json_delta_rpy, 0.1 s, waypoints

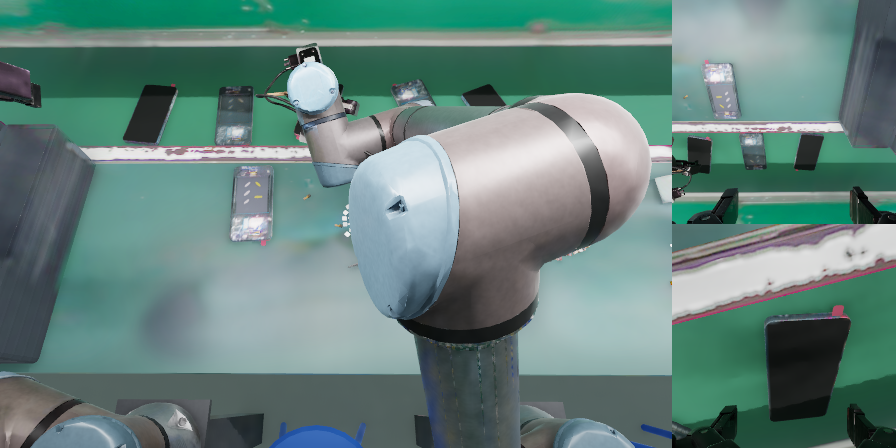R 692 33 80, 61 -3 -79, 21 97 13, 88. L 371 369 453, 50 1 -87, 0 100 1, 87. Camera 73 0 780, 42 1 -91, 1 -100 -1

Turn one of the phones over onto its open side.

{"right": {"position": {"x": 51.9, "y": 14.3, "z": -42.0}, "rotation": {"roll": 0.5, "pitch": -0.6, "yaw": -0.7}}}
